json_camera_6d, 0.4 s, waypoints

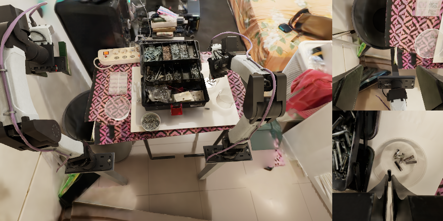R 226 -170 950, -25 -5 97, 94 -24 23, 5. L -402 -140 692, -2 0 100, 100 -6 2, 87. Camera 836, -1 -46 -89
{"right": {"position": [0.226, -0.170, 0.950], "rotation": [-0.217, -0.971, -0.102, 0.944, -0.235, 0.231], "gripper": 0.005}, "left": {"position": [-0.402, -0.140, 0.692], "rotation": [-0.062, -0.998, -0.006, 0.998, -0.062, 0.018], "gripper": 0.087}}

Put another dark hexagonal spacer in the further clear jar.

{"right": {"position": [0.222, -0.172, 0.982], "rotation": [-0.223, -0.965, -0.141, 0.934, -0.252, 0.251], "gripper": 0.000}, "left": {"position": [-0.402, -0.140, 0.692], "rotation": [-0.062, -0.998, -0.006, 0.998, -0.062, 0.018], "gripper": 0.087}}
